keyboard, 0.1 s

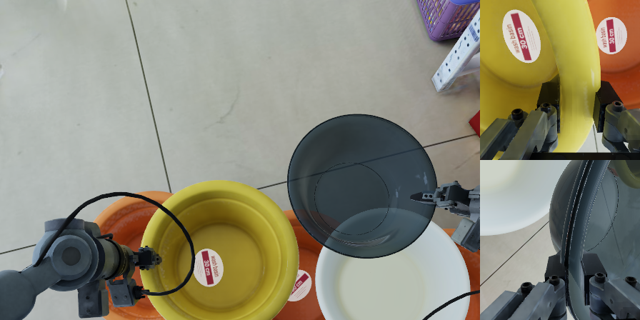R 315 1085 282, -57 78 25, -77 -61 17, 10. L -166 1209 190, 32 94 14, -94 33 -4, 22. Camera 1440, 0 95 31, 100 0 0

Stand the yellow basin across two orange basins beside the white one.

R> x10 L> f2 x22
